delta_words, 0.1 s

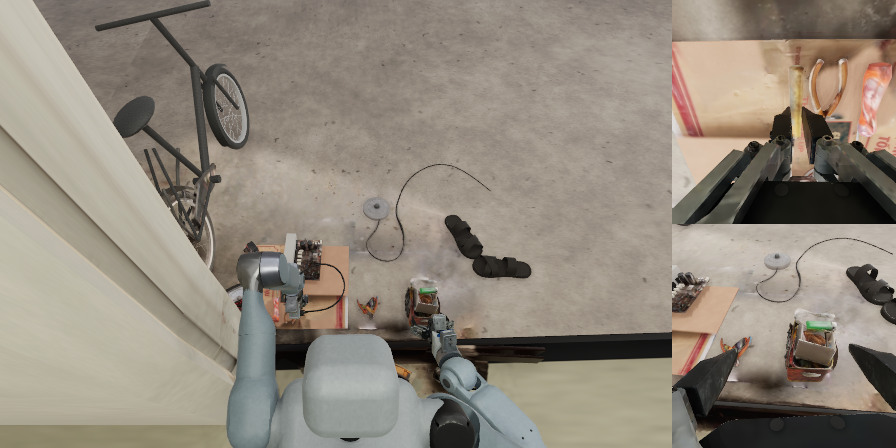R 294 1265 484, -9 57 82, 99 -1 11, 101. L -184 1459 590, 0 100 6, -100 0 0, 11. Camera 1548, -2 82 57, 100 2 0

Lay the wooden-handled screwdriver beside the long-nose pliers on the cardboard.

R right 0 L down 1 tipaway 0 close 11
